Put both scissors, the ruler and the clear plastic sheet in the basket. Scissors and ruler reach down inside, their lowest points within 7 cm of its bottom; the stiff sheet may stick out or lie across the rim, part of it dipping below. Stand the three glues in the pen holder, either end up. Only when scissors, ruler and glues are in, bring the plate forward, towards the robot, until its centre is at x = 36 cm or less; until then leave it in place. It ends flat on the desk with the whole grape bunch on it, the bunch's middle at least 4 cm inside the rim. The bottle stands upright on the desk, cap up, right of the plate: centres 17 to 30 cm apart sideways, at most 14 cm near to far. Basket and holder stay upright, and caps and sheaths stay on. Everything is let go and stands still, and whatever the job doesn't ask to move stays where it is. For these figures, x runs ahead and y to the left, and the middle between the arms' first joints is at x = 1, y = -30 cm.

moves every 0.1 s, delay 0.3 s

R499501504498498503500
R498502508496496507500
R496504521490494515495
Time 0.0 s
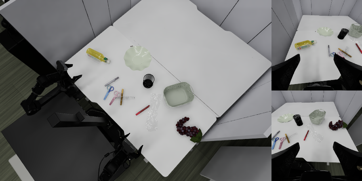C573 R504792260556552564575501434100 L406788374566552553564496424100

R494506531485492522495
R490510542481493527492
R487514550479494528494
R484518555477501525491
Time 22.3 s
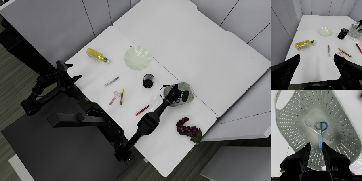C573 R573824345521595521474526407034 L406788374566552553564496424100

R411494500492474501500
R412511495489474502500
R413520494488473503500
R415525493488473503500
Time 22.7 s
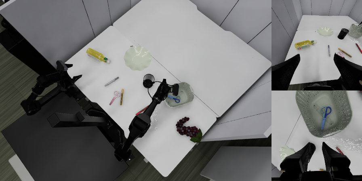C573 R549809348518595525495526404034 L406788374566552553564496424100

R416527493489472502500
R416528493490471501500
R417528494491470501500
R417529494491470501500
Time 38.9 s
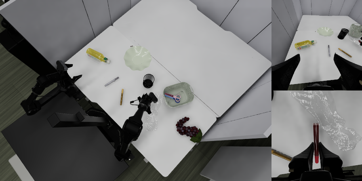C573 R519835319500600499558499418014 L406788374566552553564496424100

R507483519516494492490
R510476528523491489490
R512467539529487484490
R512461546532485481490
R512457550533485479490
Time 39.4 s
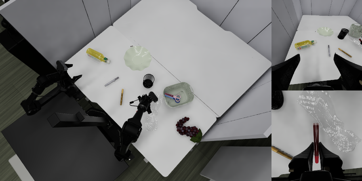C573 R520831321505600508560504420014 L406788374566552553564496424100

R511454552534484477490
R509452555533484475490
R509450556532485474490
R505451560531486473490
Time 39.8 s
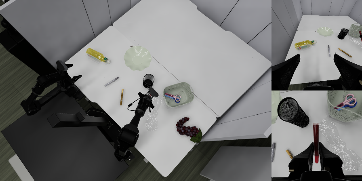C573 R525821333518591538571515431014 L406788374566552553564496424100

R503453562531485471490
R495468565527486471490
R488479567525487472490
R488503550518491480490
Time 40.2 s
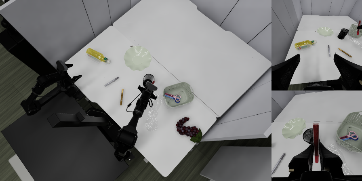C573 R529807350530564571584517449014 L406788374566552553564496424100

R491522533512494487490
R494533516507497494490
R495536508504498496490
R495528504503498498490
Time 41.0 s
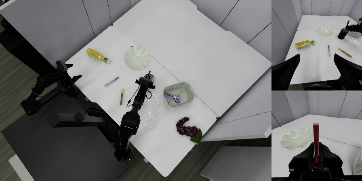C573 R528815374532530590594499467014 L406788374566552553564496424100

R494502502502499499519
R494502501502498499513
R494502501
R496503501
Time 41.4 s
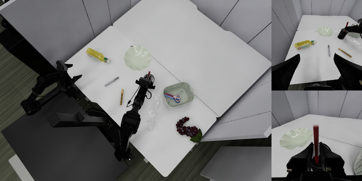C573 R528816374532529590594499467024 L406788374566552553564496424100

R497502501
R498501500
hold
hold
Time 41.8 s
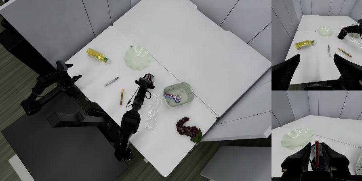C573 R527816375531527591595499468031 L406788374566552553564496424100

hold
hold
R499492496
R498484492
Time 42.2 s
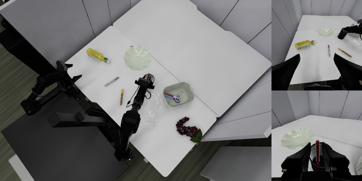C573 R527817375530527591595499469031 L406788374566552553564496424100

R497480475492501501508
R498480461484501502508
R503503446471501504518
R507525437462500505514
R512540431456500508520
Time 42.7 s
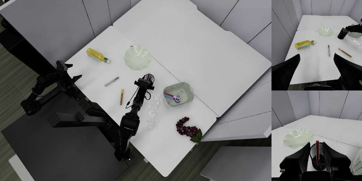C573 R525812370530531590595498469036 L406788374566552553564496424100

R512545429454500509515
R513544432455500512520
R516540436456500513514
R517537442459499514517
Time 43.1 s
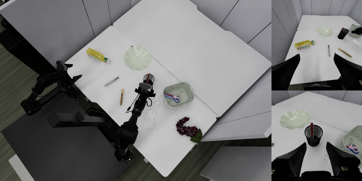C573 R527817350527565571596491472062 L406788374566552553564496424100

R516538445460499516511
R513533453466500515512
R511526460471500514508
R508517471480500511506
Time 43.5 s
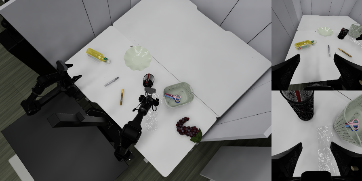C573 R531828332518591538597492475084 L406788374566552553564496424100

R505510479486500508500
R502504487492500505500
R501501492495500503500
R501499494497500502500
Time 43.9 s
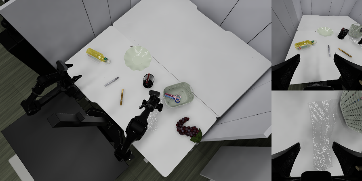C573 R536837319503600505597498477097 L406788374566552553564496424100

R501498495
R501499495
R501499495
R501499496
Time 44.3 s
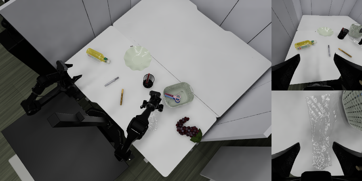C573 R536838318501600502597499477097 L406788374566552553564496424100

R500499498
hold
hold
hold
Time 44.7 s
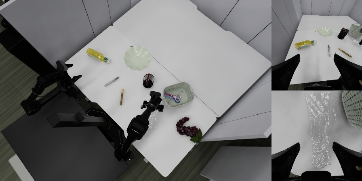C573 R536837317500600500597500477097 L406788374566552553564496424100

hold
R504506502
R508512504
R509521504
R508527504
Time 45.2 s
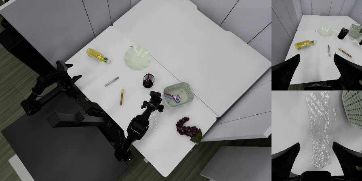C573 R536837317500600500597500477097 L406788374566552553564496424100

R505523504
R504518504
R503510503
R502506502
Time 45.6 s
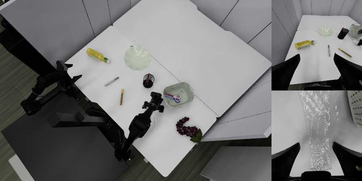C573 R538843317498600498597501477097 L406788374566552553564496424100

R501504501501500500460
R500503500501500500460
R500502500501500499460
R500501501501500499460
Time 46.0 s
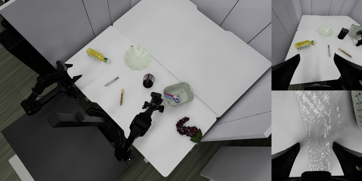C573 R539847318499600499597501477090 L406788374566552553564496424100

R500501501501500500460
R500501501501500500460
R491497501
R483494502
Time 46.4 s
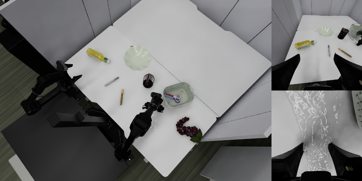C573 R539847318499600499597501477070 L406788374566552553564496424100

R482479501
R484464502
R490462502
R494468500
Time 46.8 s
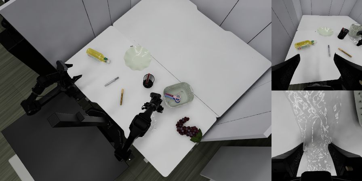C573 R537847317499600499598501478070 L406788374566552553564496424100

R496480501
R496488501
R496492501
R497493502
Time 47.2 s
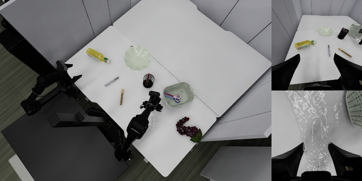C573 R535838318500600500598500478070 L406788374566552553564496424100

R497493502
R497493502
R497494501
R498496501
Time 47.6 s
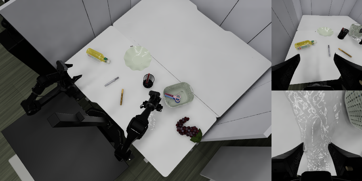C573 R535837318500600500598500478070 L406788374566552553564496424100

R499498501
hold
hold
hold
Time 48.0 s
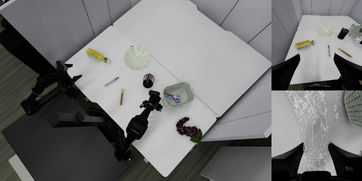C573 R534836318500600500597500478070 L406788374566552553564496424100

hold
R495494499500500498490
R490488499501500497490
R478470497503499492490
R469458494504498488490
R472441497510500483490
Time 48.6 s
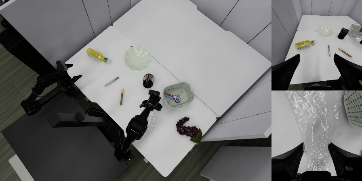C573 R533834319500600501597500477070 L406788374566552553564496424100

R479431501516504481490
R501427508520511480490
R520427514523517481490
R539433519522521484490
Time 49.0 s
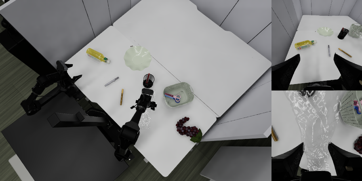C573 R523818319513599510597489477070 L406788374566552553564496424100

R551437523522524485490
R562445524521526486490
R570452523520528488490
R578466523518528489490
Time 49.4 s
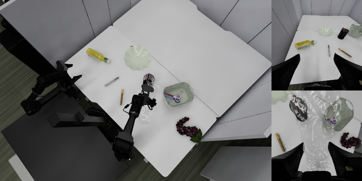C573 R526798324533590527589480460070 L406788374566552553564496424100

R582475523517528490490
R585487522515527490490
R587493523515526490490
R582510520514524490490
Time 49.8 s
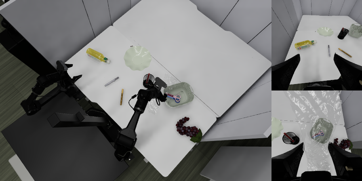C573 R549780335556576534566484427070 L406788374566552553564496424100

R576523518514521490490
R553543512509514492490
R534556508505507495490
R521560505502501498490
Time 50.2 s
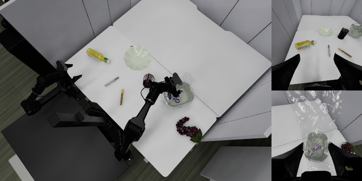C573 R575780344572565526540493409070 L406788374566552553564496424100

R517560504501499501490
R518555502499498502490
R519550502498498503490
R520547501498498503490
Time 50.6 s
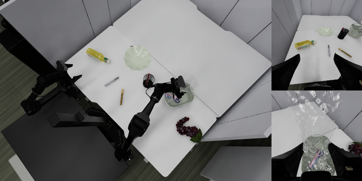C573 R585798347576561522530498405070 L406788374566552553564496424100

R520545502498499503490
R520542503499499503490
R519540503499499503490
R515531502
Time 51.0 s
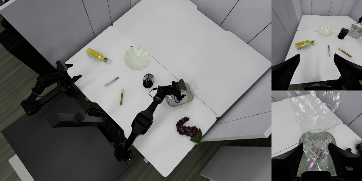C573 R589813347574564521530497405070 L406788374566552553564496424100

R512522501
R508512501
R507506502
R506503501501498499515
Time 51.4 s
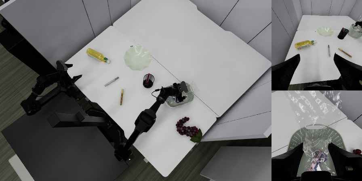C573 R594827347571568520529497404070 L406788374566552553564496424100

R506502501501498499515
R505502500501498499512
R505502499
R504503499
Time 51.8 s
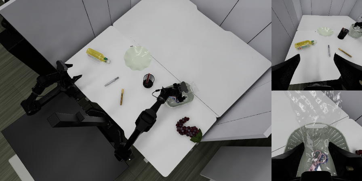C573 R594828348571568520530497405071 L406788374566552553564496424100

R503503498
R502503498
R501502499
hold
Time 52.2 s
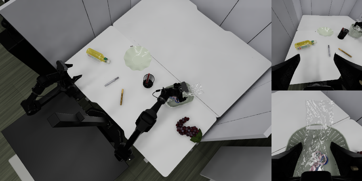C573 R596828348571567522531499405083 L406788374566552553564496424100

hold
hold
hold
hold
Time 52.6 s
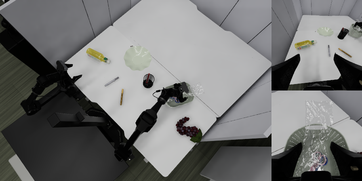C573 R596828348571567522531498405083 L406788374566552553564496424100

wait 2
R496494499
R492487498499500500500
R481468495499500501500
R471450493499500501500
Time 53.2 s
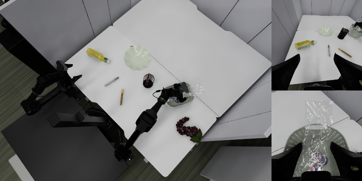C573 R596829347571567522531498405083 L406788374566552553564496424100

R448454491495496505495
R429468492490492508495
R417486492486487511491
R412497491485485513494
